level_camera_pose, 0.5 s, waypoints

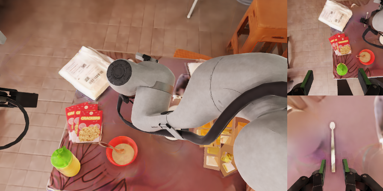R -7 816 481, 16 91 37, 92 1 -40, 33. L -276 460 258, 6 89 46, 99 0 -14, 86. Camera 849, 0 87 50, 100 0 0
R498704370516591537592501460033 L431615314506589546599500486086

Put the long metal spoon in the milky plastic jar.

R498711373517591538591500458034
